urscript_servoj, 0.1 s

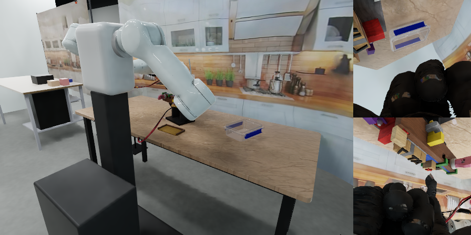R joints -93 -39 62 -139 -60 17 30, 373 -63 262, 14 54 -83, -96 -14 -26, 68, tips -30 -111 196, -30 -195 196, 6 -121 124, 17 -127 123, 27 -118 106. L joints -145 69 143 -63 87 -59 27, 495 -52 244, -11 -44 -89, 13 -89 43, 85, tips -41 93 195, -38 191 199, 3 115 136, 20 117 137, 34 114 113. Camera -528 -766 485, 75 57 -34, 60 -80 0
servoj([-1.6280, -0.6832, 1.0847, -2.4279, -1.0392, 0.3031, 0.5250]) # right
rq_move(70) # right
set_thumb([-0.030, -0.111, 0.196]) # right
set_index([-0.030, -0.195, 0.196]) # right
set_middle([0.006, -0.121, 0.124]) # right
set_ring([0.017, -0.127, 0.123]) # right
set_little([0.027, -0.118, 0.106]) # right
servoj([-2.5276, 1.1991, 2.4971, -1.0930, 1.5199, -1.0222, 0.4708]) # left
rq_move(25) # left
set_thumb([-0.041, 0.093, 0.195]) # left
set_index([-0.038, 0.191, 0.199]) # left
set_middle([0.003, 0.115, 0.136]) # left
set_ring([0.020, 0.117, 0.137]) # left
set_little([0.034, 0.114, 0.113]) # left

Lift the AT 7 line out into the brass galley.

rq_move(65) # right
set_index([-0.029, -0.194, 0.196]) # right
set_middle([0.006, -0.121, 0.123]) # right
servoj([-2.6975, 1.2272, 2.7178, -0.9925, 1.6098, -1.0005, 0.6357]) # left
rq_move(21) # left
set_index([-0.037, 0.190, 0.200]) # left
set_little([0.033, 0.114, 0.113]) # left
